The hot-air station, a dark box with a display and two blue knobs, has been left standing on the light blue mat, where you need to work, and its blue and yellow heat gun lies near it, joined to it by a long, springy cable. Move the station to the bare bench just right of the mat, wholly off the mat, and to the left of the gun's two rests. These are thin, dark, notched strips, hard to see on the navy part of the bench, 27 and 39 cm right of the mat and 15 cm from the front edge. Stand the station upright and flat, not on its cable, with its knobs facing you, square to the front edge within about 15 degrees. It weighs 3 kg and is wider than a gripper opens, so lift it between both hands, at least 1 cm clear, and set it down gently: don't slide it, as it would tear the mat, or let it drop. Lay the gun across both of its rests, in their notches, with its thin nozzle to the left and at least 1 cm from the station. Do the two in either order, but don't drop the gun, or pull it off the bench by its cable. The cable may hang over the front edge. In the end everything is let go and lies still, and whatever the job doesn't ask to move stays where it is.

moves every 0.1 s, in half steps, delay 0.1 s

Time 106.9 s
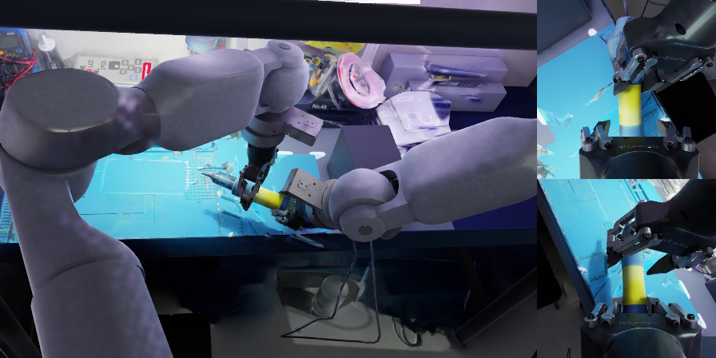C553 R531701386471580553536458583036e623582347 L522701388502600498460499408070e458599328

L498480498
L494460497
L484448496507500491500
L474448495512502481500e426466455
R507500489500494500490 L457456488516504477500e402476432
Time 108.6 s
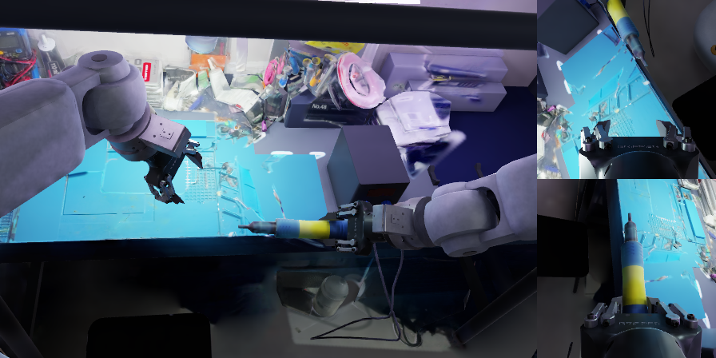C553 R553699370453580538500457590036e647570334 L493686381537590523463537415070e419598288

R563498508500494500490
R581502512500496500490
R557500510e547502468
R557502512500500500490e548506466
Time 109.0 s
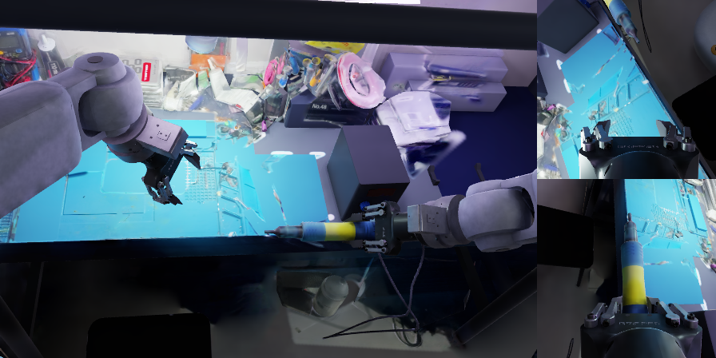C553 R565699371451580535496458591036e655567327 L492686381537590523463537415070e419598287

R565502510500496500490
R579502514500496500490
R557500512
R557500512500500500490
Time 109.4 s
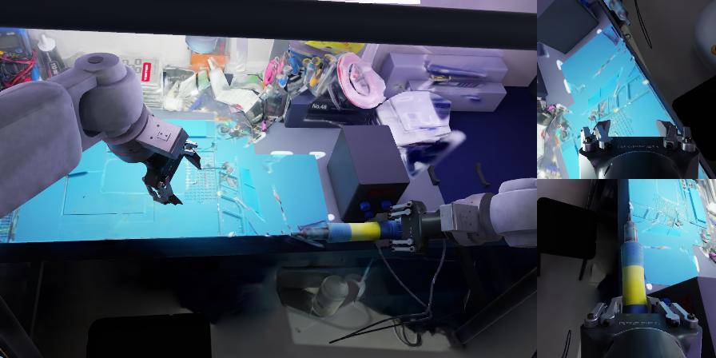C553 R577699372450580533493458590036e664567320 L492686381537590523463537415070e419598287

R565500508500496500490
R581504512500498498490e547510452
R557502512e536512463
R555500511500500502490
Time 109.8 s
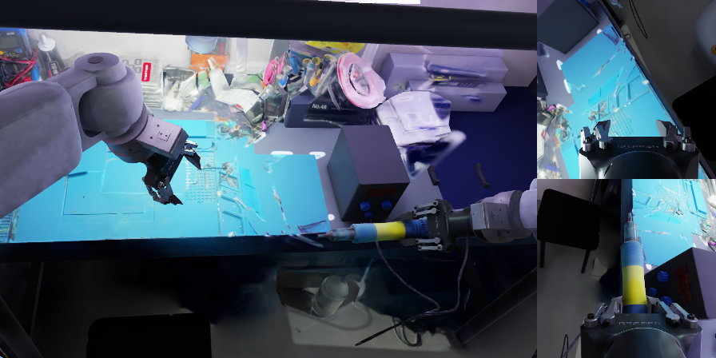C553 R589699374450580532490458590036e670567313 L492686381537590523463537415070e419598287

R563498508
R583502514500500498490
R557502510
R557502512e525514468
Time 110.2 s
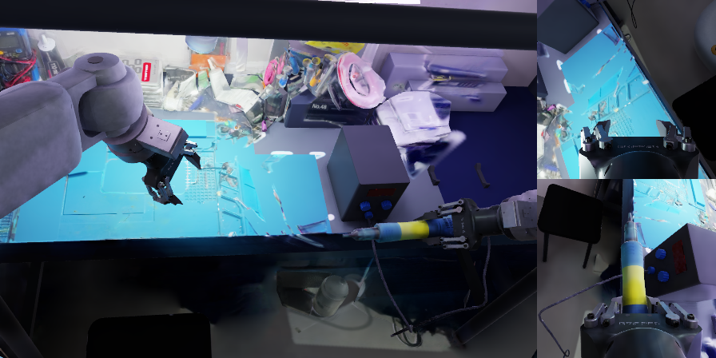C553 R601699375449580531489458590036e676569307 L492686381537590523463537415070e419598287

R565500508e532520459
R579502514
R555500509
R557502510500500500490
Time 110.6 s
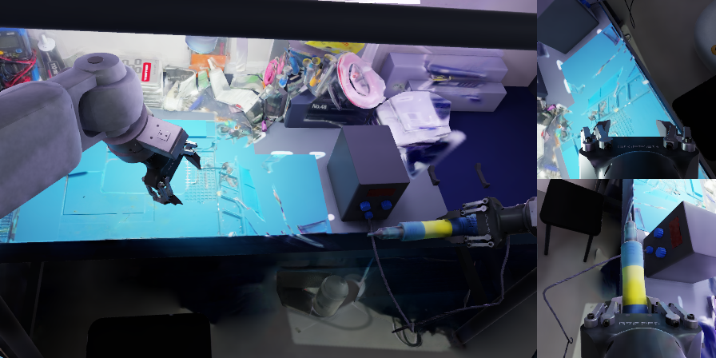C553 R613699377449580531488458590036e680572300 L492686381537590523463537415070e419598287

R565500508e528528463
R583504512e535538453
R555500511
R553500517
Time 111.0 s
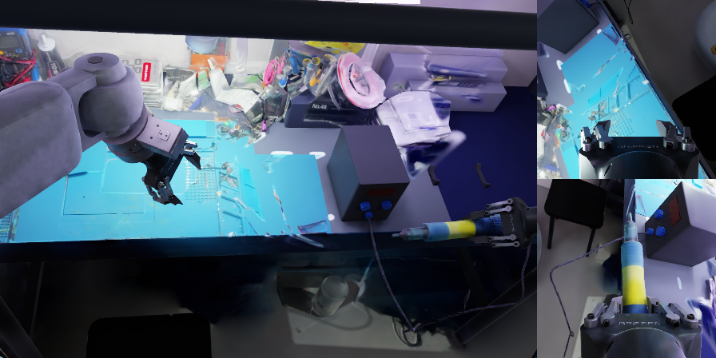C553 R625699378449580530488458590036e685576294 L492686381537590523463537415070e419598287

R563502516
R580506522500500500490e516532483
R557508514e516532483
R547508529
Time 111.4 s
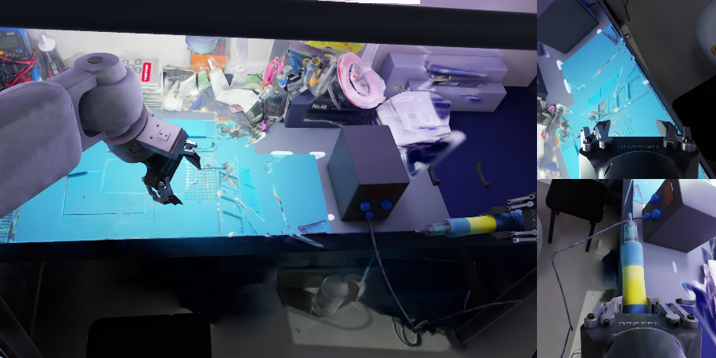C553 R637699381448580530487458590036e686579293 L492686381537590523463537415070e419598287

R546508541
R561512552
R545510535
R526514543e489520535
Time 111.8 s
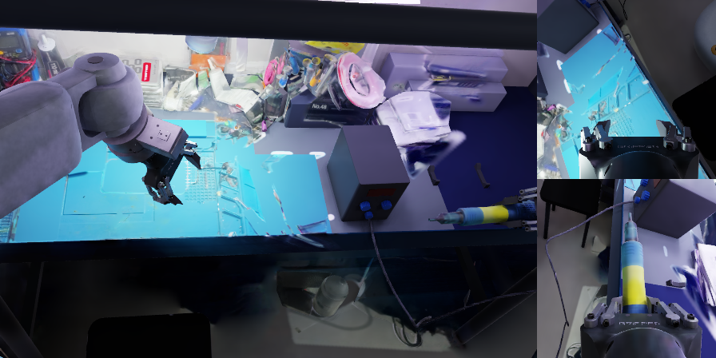C553 R646700389448580531488458590036e684581299 L492686381537590523463537415070e419598287

R512516557e479526552
R511516573
R511514549
R501514548
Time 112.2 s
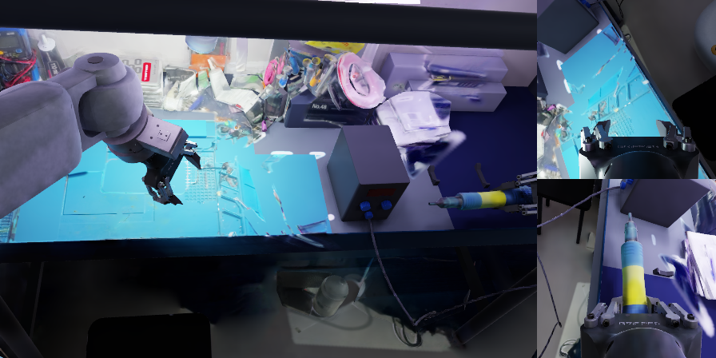C553 R648702400448580531488458590036e680585309 L492686381537590523463537415070e419598287

R490516557e478536544
R483516569e473544548
R491510551
R492512541
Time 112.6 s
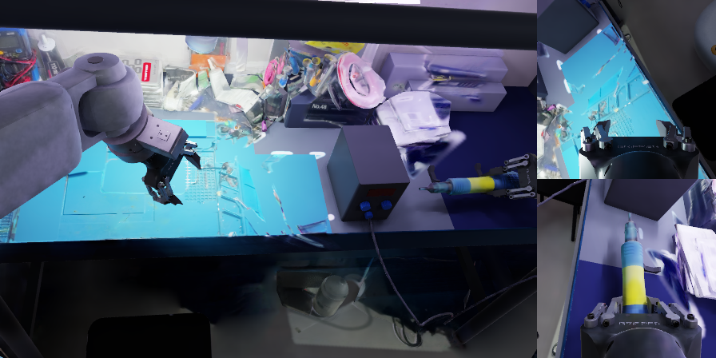C553 R645704412448580530487458590036e675591317 L492686381537590523463537415070e419598287

R490512537
R489510535e484532521
R493508529e491532513
R498506524
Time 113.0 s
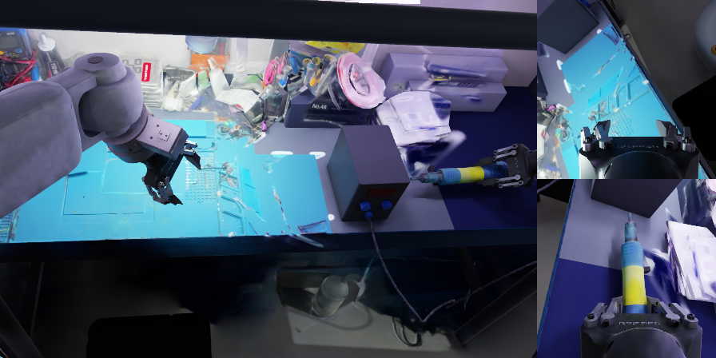C553 R642706419448580530487458590036e671595323 L492686381537590523463537415070e419598287

R496506516
R494504516
R497504514
R497504514e498522502
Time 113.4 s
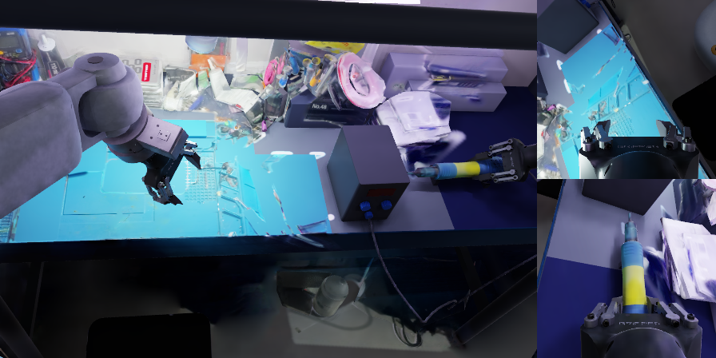C553 R641707422448580530488458590036e669598325 L492686381537590523463537415070e419598287

R499506512e500524500
R497504514
R503504508
R500502504
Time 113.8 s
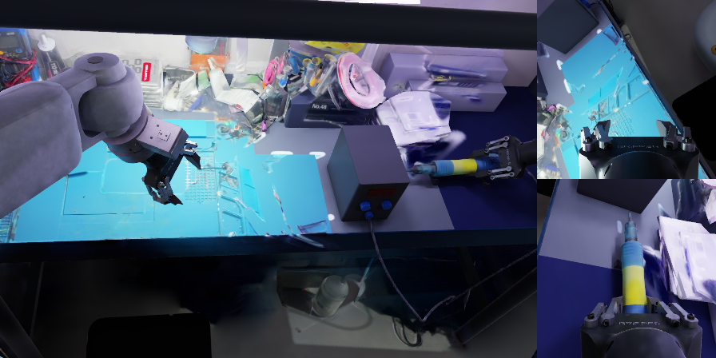C553 R641707425448580530487458590036e668601326 L492686381537590523463537415070e419598287

hold
hold
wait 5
R500506500
R500512500
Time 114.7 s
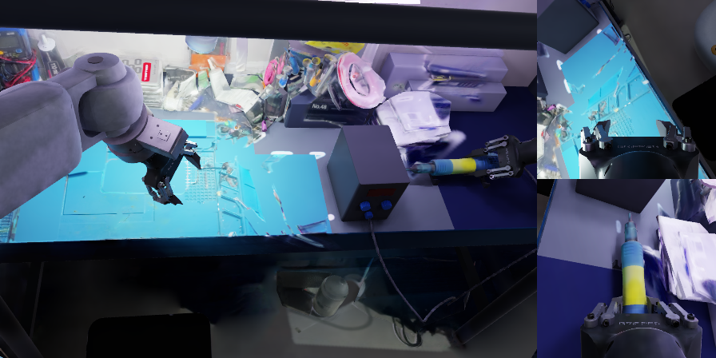C553 R641708425448580530488458590036e667602326 L492686381537590523463537415070e419598287

R500516500
R498514502
R498512502
R498512502e502520496
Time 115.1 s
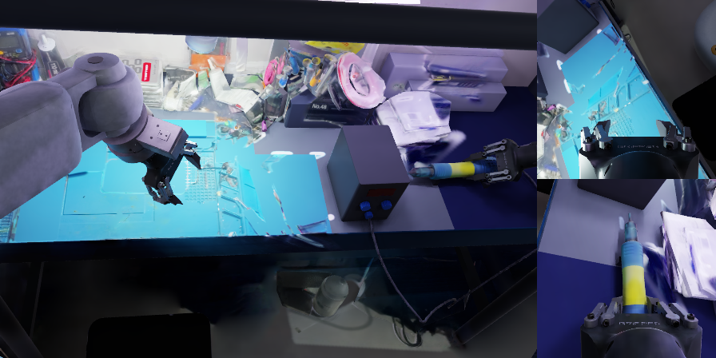C553 R641711425448580530487458590036e667604327 L492686381537590523463537415070e419598287

R498514502e505524494
R502514502
R504516500
R504518498
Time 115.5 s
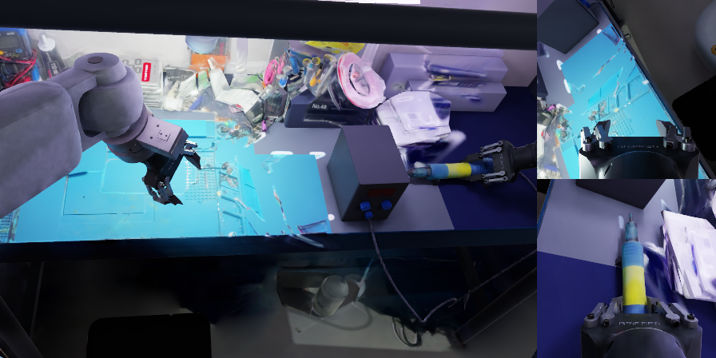C553 R640712426447579531488457590035e667607327 L492686381537590523463537415070e419598287

R502524496
R500500500500500500490
R500500500
hold
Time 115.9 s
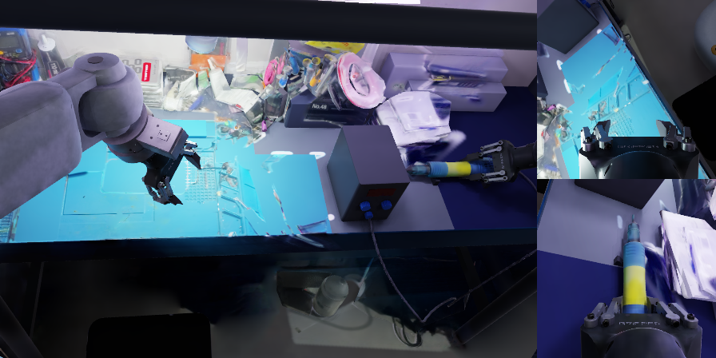C553 R640712426447579531488456589035e667608327 L492686381537590523463537415070e419598287

R500504498
R500504498
R502504498500500500528
R500504498500500500527
R500504498500500500524
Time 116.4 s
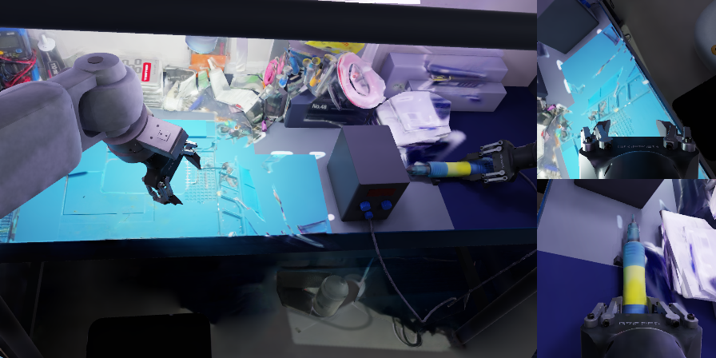C553 R640712426447579531488456589045e667607327 L492686381537590523463537415070e419598287

R500502498500500500509
hold
hold
hold
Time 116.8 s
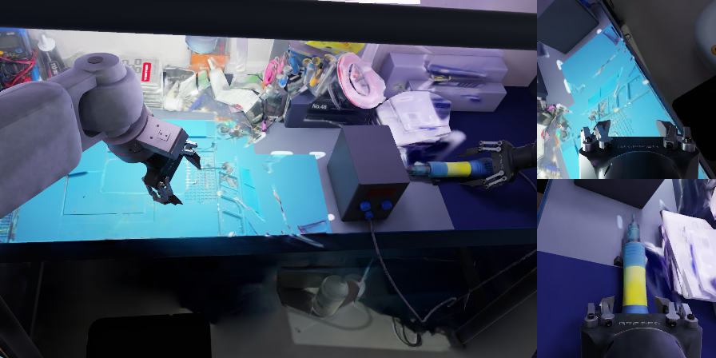C553 R640713426447579531488456589061e667607327 L492686381537590523463537415070e419598287

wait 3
R506490497
R513480493
R527452487
R536432481
R540418482
